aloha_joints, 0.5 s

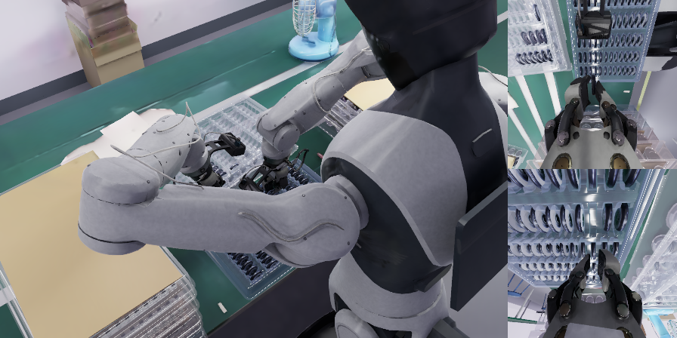R joints 10 -85 -37 -82 -3 -12 55, 371 -12 54, 0 0 -100, 100 1 0, 13. L joints -39 -34 47 -112 14 -36 -35, 357 193 209, 1 -34 -94, -100 -2 0, 8. Camera -251 548 1061, 53 -41 -74, -61 -79 0
[-0.676, -0.597, 0.823, -1.963, 0.247, -0.636, -0.611, 0.07, 0.171, -1.478, -0.651, -1.433, -0.049, -0.207, 0.958, 0.11]

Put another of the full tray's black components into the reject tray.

[-0.676, -0.597, 0.823, -1.963, 0.247, -0.636, -0.611, 0.00, 0.141, -1.492, -0.663, -1.404, -0.065, -0.213, 0.940, 0.10]
